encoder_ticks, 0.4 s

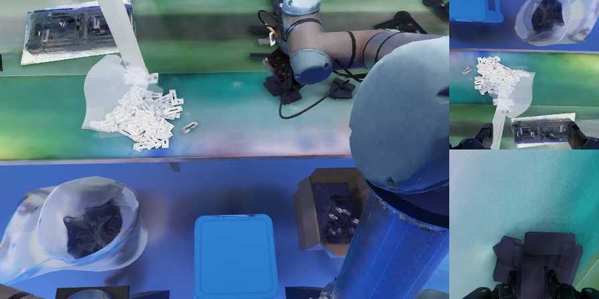R joints 93 -61 101 -135 -98 61, 621 -196 36, 9 -15 -99, 84 53 0, 41. L joints 73 -125 112 -102 -82 -16, 375 377 416, 46 -1 -89, -1 100 -1, 88. Camera 86 26 738, 41 -2 -91, -3 -100 1
3106,1354,3200,512,934,2738,41,2873,620,3327,882,1111,1865,88

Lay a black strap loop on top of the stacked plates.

3106,1355,3201,511,934,2738,0,2873,620,3327,882,1111,1865,88
